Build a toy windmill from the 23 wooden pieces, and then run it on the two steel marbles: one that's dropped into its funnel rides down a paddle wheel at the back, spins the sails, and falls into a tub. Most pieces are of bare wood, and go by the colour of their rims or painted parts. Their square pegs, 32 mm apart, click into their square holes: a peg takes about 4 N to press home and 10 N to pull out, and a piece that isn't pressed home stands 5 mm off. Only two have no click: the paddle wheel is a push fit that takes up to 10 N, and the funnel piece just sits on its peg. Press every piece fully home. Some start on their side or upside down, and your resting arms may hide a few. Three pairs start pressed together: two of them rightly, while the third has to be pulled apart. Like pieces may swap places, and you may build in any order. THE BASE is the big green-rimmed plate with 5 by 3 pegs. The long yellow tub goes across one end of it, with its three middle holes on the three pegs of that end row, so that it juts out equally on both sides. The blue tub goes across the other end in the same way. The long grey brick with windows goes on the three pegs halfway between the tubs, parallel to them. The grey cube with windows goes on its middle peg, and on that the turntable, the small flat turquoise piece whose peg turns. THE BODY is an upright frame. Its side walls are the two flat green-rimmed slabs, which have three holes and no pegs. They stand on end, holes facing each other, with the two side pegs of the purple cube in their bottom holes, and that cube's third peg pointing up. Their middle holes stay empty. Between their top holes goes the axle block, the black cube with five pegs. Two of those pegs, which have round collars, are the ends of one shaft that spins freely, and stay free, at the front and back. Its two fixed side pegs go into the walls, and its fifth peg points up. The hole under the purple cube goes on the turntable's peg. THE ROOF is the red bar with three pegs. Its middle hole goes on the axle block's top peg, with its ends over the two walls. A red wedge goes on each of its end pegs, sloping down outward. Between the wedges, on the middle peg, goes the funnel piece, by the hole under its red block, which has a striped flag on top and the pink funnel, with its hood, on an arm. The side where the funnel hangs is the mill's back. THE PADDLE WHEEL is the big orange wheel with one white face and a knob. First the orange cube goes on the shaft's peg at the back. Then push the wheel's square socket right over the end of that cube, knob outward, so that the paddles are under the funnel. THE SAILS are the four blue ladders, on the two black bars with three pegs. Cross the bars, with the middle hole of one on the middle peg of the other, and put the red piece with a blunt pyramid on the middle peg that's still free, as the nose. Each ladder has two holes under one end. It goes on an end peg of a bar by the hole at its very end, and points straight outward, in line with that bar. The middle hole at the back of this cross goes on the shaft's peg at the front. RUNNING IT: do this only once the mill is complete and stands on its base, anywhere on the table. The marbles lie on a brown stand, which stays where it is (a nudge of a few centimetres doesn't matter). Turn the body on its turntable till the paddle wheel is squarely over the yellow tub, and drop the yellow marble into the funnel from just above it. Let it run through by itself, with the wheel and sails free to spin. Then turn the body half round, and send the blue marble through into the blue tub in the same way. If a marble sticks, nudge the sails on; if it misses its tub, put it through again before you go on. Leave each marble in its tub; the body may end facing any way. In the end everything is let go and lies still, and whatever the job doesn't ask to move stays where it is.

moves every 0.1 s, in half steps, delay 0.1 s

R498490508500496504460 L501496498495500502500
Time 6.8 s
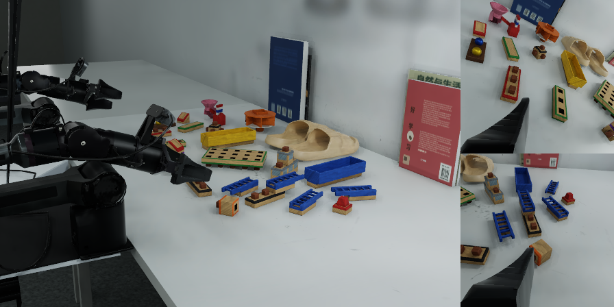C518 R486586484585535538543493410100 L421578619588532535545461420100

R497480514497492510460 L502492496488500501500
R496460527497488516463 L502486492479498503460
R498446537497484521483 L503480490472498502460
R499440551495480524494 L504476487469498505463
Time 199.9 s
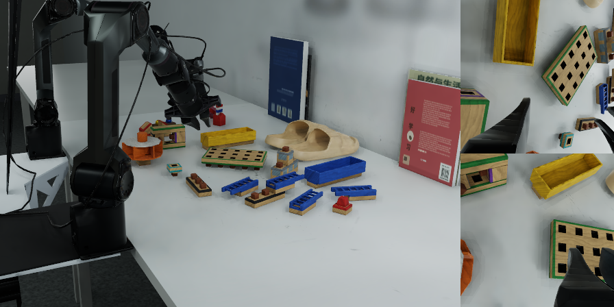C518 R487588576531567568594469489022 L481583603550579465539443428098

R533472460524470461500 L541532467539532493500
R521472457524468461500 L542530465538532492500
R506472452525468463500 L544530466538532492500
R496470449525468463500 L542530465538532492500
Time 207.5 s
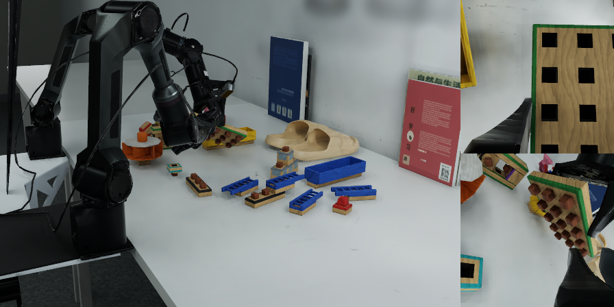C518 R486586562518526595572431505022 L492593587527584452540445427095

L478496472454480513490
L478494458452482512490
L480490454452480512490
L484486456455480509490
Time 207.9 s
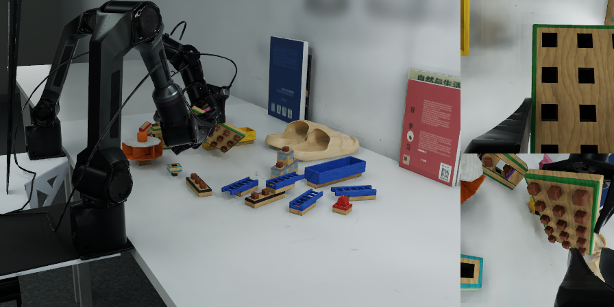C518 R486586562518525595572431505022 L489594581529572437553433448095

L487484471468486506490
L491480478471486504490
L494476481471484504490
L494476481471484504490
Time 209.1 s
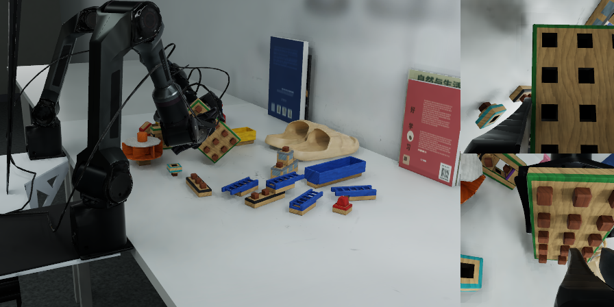C518 R486586562518525595572431505022 L488592573544547423570429496095

L496480500493498496490
L496482500496500496490
L496482500
L496482500
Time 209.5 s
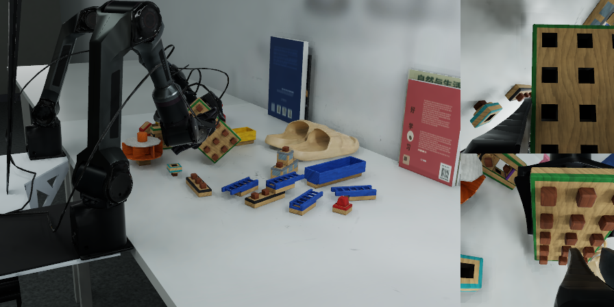C518 R486586562518525595573431505022 L488592573545546423570429498095

L496484500
L496488498
L495494497
L497498496
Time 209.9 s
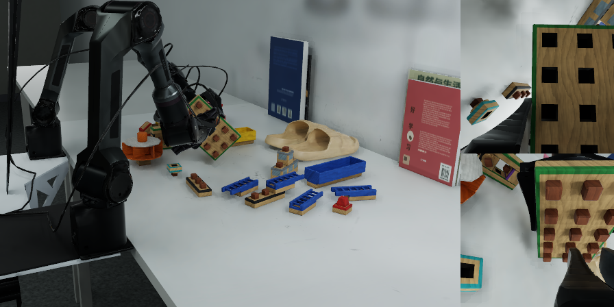C518 R486586562518525595573431505022 L488590573546545423569428499095

L497498496
hold
hold
R501506516
R503508530
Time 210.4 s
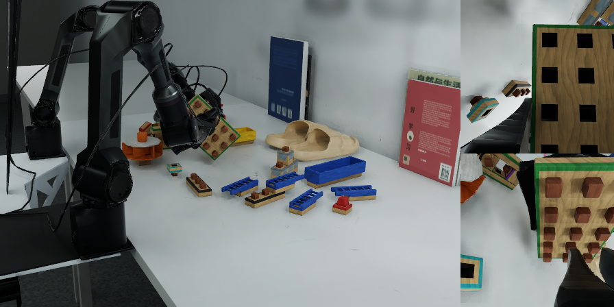C518 R486587562518526595573431505022 L487590573545544423569428499095

R504508533502500501500
R506508529
R506508525
R505506522
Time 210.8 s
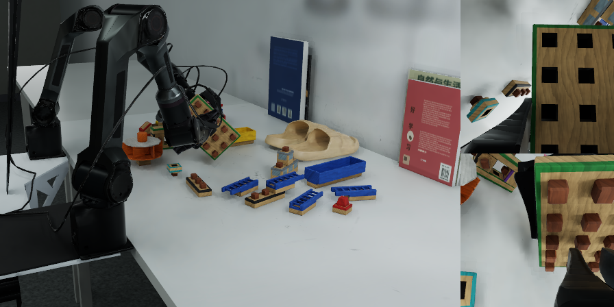C518 R487588568517525595573432504022 L487590573545544423569428499095

R505504518
R506506514
R505506513
R505506513
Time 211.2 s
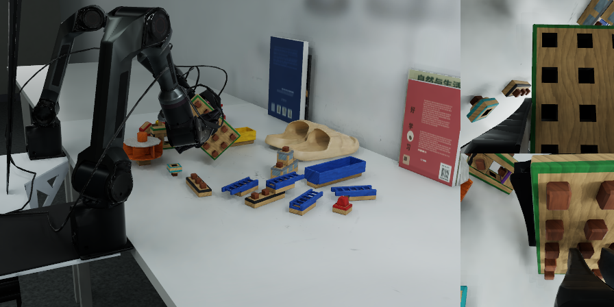C518 R487588570517524596573432504022 L487590573545544423569428499095

R504506511
R503506508
R502506505
R501504503
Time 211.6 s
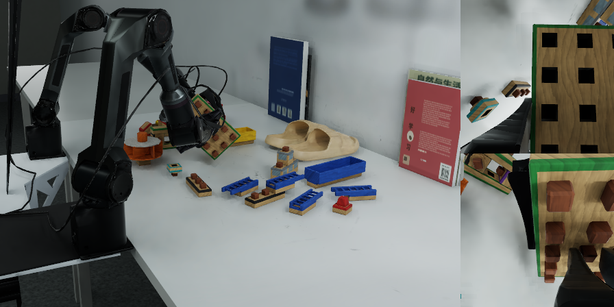C518 R488589572517524595573432504022 L488590573546544423569428500095

hold
hold
R500504500499500497478
R500502500499500497478
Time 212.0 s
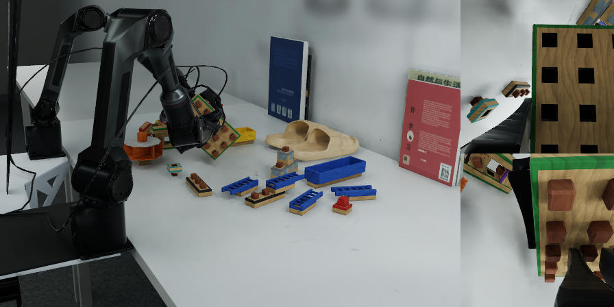C518 R488589572518525595573432504013 L488590574546544423569428500095

R500500500499500497488
R500500500500500500488
R500500500500500500488
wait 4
L500500500500500500514
L500500500500500500505
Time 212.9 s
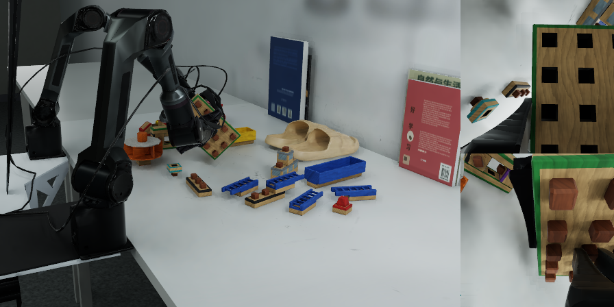C518 R488589572518525595573432504013 L488590574546544423569428500095

hold
hold
hold
hold
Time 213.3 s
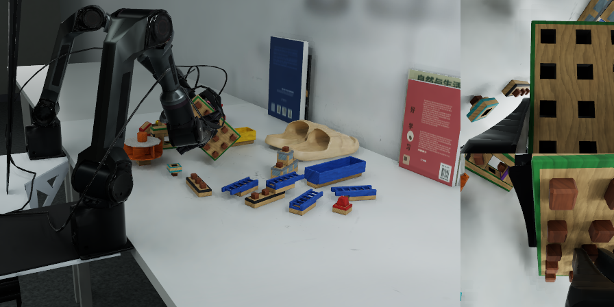C518 R488590572518525595573432505013 L487589573546544423569428499098

L499500506
L496498509
L493494514
L488490519
L485490526
L483490530
L487494527
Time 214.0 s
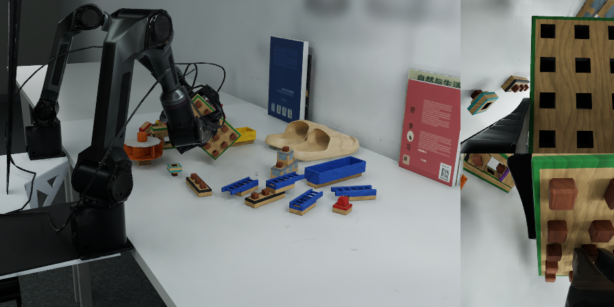C518 R488589572518524595573432504013 L486587575546543422569427500098

L489496523
L489498522
L489498523
L489498523
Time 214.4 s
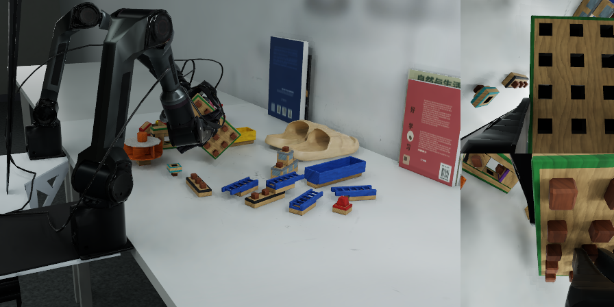C518 R488589573518524595573432504013 L484585578546542422568427501098

L487502522
L488508516
L490510511
L494512508
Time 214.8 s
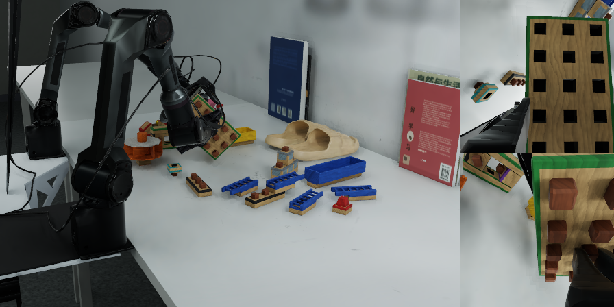C518 R488589572518525595573432504013 L484583579547542422568427501098

L494512508
L494512508
L494512508
L496510507
L497508505
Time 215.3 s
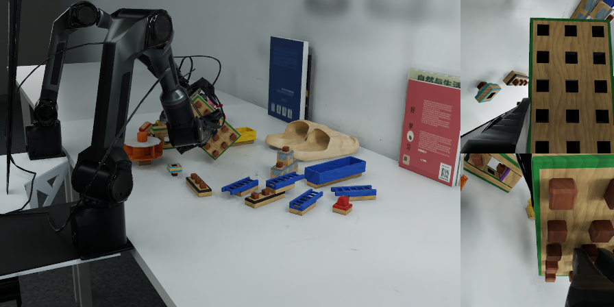C518 R488589572518525595573432504013 L483584580546543422569427500098

L499504502
hold
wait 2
R506492501498504504490 L494490513
R513484504497506510490 L487478522
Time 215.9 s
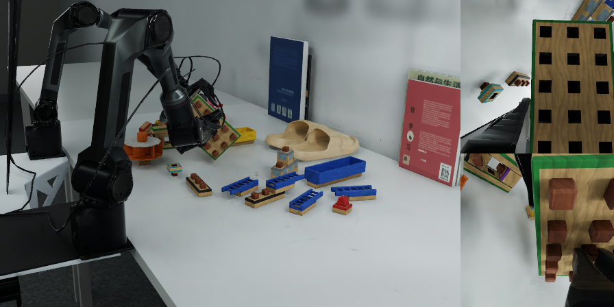C518 R488590572518525595573432504013 L483585580546544423569428500098

R524470505497512519490 L478464536
R534456508499516524490 L473454540
R543454508499522529490 L477456533
R553458506499528533490 L482462527
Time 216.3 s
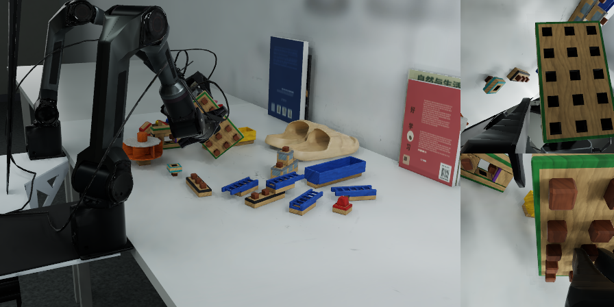C518 R491587573522531593581442500013 L478580587546544423570428501098

R559468502500532536490 L492474516
R561474499502534537490 L498482508
R560478496502536537490 L502488501
R559480493504538538490 L504488502
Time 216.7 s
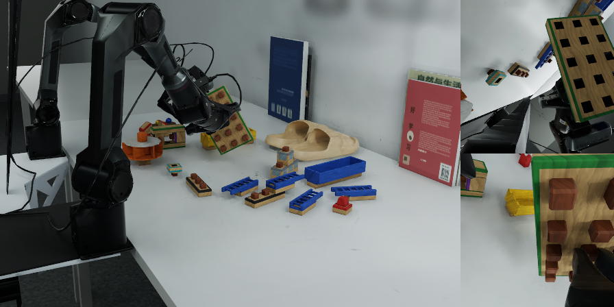C518 R499585572530539587590459487013 L477578589545544422570429501098

R557480493506538537490 L504488502
R555480493508538538490 L504490502
R553480493509538536490 L502494501
R550480493511538537490
